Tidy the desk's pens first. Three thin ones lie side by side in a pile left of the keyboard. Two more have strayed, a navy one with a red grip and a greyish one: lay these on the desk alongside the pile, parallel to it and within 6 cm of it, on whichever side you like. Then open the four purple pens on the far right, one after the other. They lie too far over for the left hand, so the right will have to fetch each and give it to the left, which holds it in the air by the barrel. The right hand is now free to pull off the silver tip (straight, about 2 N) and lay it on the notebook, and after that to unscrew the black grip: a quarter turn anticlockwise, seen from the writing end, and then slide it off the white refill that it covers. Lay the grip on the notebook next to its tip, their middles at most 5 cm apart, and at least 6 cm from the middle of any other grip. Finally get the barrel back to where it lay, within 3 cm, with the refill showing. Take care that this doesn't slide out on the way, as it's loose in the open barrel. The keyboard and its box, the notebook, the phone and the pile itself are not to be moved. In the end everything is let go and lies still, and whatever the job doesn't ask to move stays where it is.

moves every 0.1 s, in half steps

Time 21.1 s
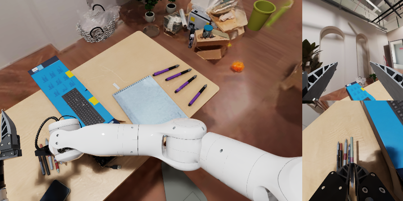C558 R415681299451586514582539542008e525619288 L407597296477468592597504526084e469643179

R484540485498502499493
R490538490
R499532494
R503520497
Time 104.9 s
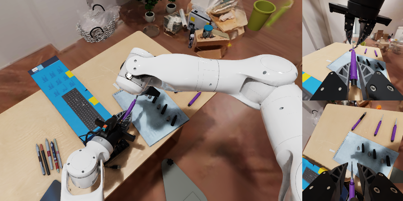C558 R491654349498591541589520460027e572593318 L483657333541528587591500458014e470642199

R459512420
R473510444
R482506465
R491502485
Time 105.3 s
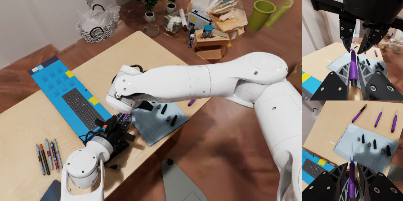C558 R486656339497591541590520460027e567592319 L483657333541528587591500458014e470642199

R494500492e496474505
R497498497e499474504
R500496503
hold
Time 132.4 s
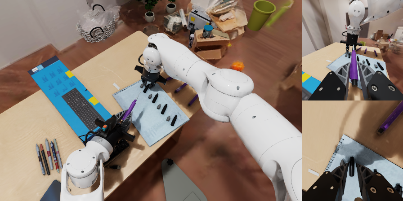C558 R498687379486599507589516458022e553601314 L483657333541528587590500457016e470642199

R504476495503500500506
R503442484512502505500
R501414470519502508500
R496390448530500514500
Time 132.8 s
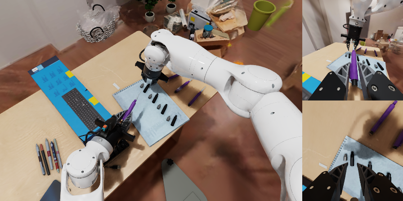C558 R499674376483597518587523457027e570600316 L483657333541528587590500457016e470642199

R489384434536500516500
R483396419534498515500
R477412411531498513500
R468452404519498508500e526508490
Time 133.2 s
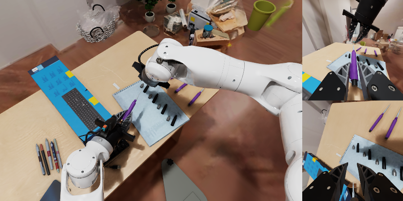C558 R496656363475589539584540463027e588596314 L483657333541528587590500457016e470642199

R462484399507498504500e497520495
R459506405
R461512411
R472514433
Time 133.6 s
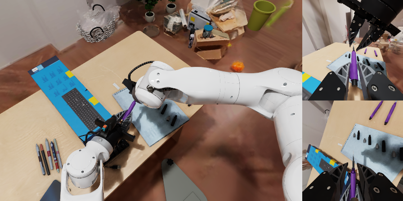C558 R489655345474587542583542464027e585600314 L483657333541528587590500457016e470642199

R480512452
R491506477
R497504487
R501502496e501486506
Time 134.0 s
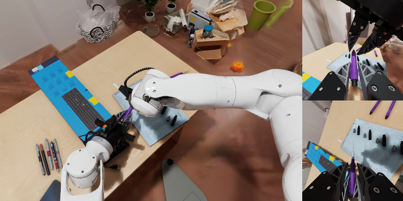C558 R486656339473587542584542465027e583601314 L483657333541528587590500457016e470642199

R501502496e501486506
hold
hold
hold
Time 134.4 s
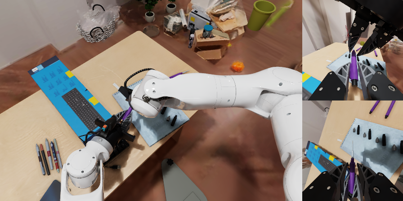C558 R486656339474587541584542465027e583600314 L483657333541528587590500457016e470642199

R500500500500500500473
R500500500500500500473
R500500500500500500486
R500500500500500500487
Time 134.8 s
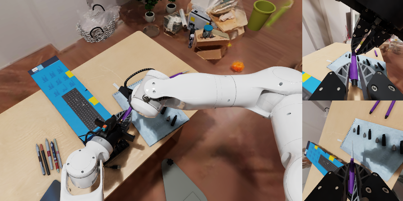C558 R486656339474587541584542465013e583600314 L483657333541528587591500458016e470642199

R500500500500500500487
R500500500500500500487
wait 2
L501500498500500500521
L501500498500500500521
L500500500500500500516
hold
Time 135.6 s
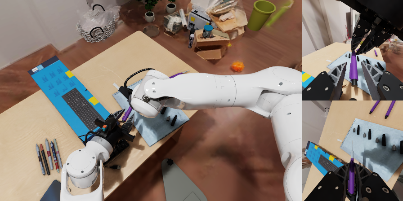C558 R486656339474587541584542465013e583599314 L483657333541528587591500458035e470642199

hold
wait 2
R504498511
R511494522
R525490554
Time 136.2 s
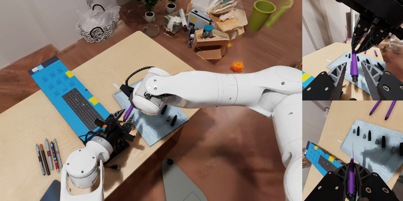C558 R488656341473587541584542466013e584599314 L483657333541528587591500458035e470642199

R536486576499506502490
R551494599499520502490
R558504609496528502490
R564520617495534503490
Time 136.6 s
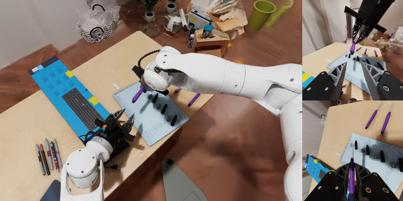C558 R497655361478588542578542453013e588597314 L483657333541528587591500458035e470642199

R567528620495538503490
R568544613493538502490
R563554609495536503490
R558568602496534502490
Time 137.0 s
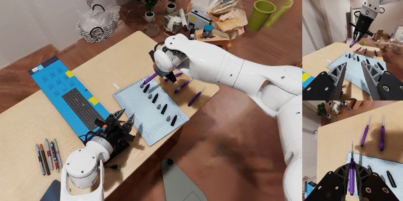C558 R509663382486589544564542436013e587598314 L483657333541528587591500458035e470642199

R560574601497534503490
R555580591497532503490e441542496
R553582587497532503490e424540495
R533576563496522502490
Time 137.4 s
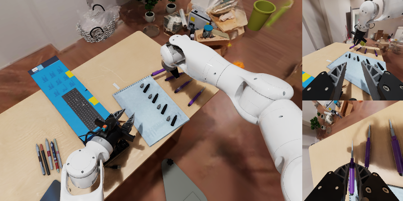C558 R521680403494589545545543422013e574605314 L483657333541528587591500458035e470642199

R523564547497514500490
R510542529499508502490
R505528512
R501514506
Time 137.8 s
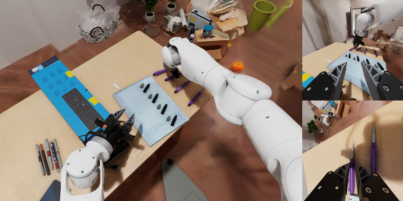C558 R523688409496589545541543419013e563606314 L483657333541528587591500458035e470642199

R500506500
R501502498501500498514
R500502500501498498510
R501504498498498499507
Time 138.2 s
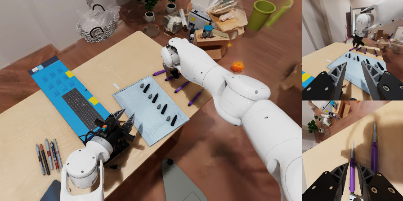C558 R523688409496589545541543420023e562606313 L483657333541528587591500458035e470642199

R503504500
hold
hold
hold
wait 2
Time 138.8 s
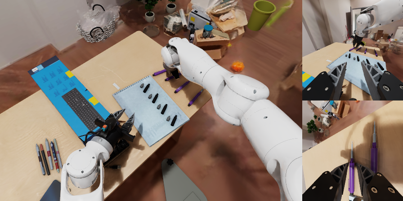C558 R523688409496589545542542420023e562606313 L483657333541528587591500458035e470642198

hold
R501490493 L496494489
R502482488 L492490481
R509456479502500501517 L480480458
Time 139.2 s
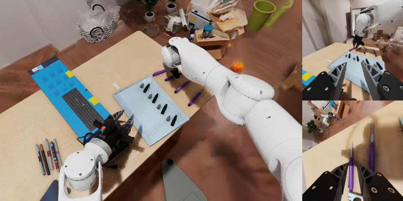C558 R523687408496589545542542420023e565606314 L483656331541528587590500457035e469642197

R514434470502500501517 L471472440
R524418465502500501510 L465468432
R527412460 L466470434
R527426468 L475478451
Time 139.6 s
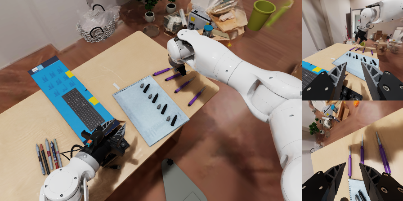C558 R529670400497589545541542419039e584603313 L476649318541528587590500457035e466642185

R519444474 L483488470
R510470485e524498493 L493496486
R504486495e507506495 L497500495
hold
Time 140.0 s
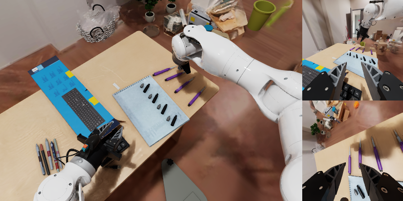C558 R531665397497589545541542419039e589601312 L475648315541528587590500457035e465642182

hold
hold
hold
hold
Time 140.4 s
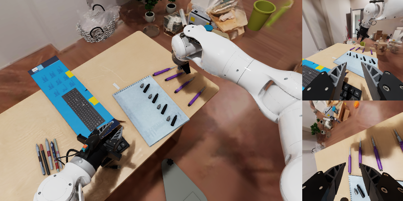C558 R530664397496589545541543420039e589601312 L475648315541528587591500457036e465642182

hold
hold
hold
hold
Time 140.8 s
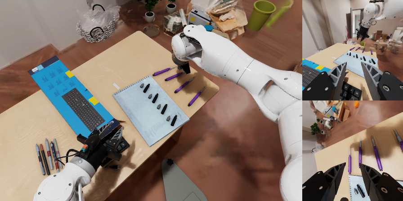C558 R530664397496589545541543420039e589601312 L475648315541528587591500457036e465642182

hold
hold
hold
hold
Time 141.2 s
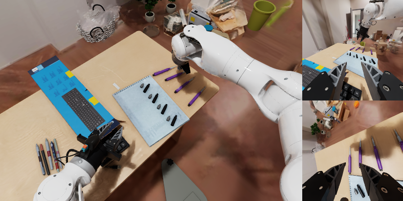C558 R530664397496589545541543420039e589601312 L475648315541528587591500457036e465642182

done
